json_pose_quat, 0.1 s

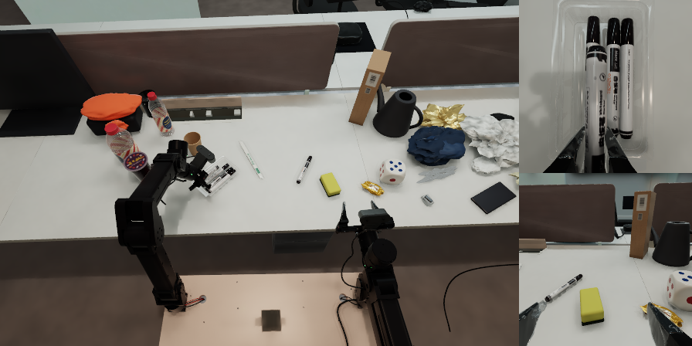R 245 -285 161, 100 6 0, 6 -100 0, 88. L 422 238 70, 34 -32 -88, -69 -73 0, 16. Camera -145 14 969, 54 1 -84, -1 -100 -2
{"right": {"position": [0.245, -0.285, 0.161], "rotation": [0.021, -0.705, -0.022, -0.708], "gripper": 0.088}, "left": {"position": [0.422, 0.238, 0.070], "rotation": [0.087, 0.901, -0.360, 0.224], "gripper": 0.016}}

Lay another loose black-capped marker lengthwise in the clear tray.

{"left": {"position": [0.423, 0.234, 0.074], "rotation": [0.098, 0.898, -0.362, 0.232], "gripper": 0.000}}
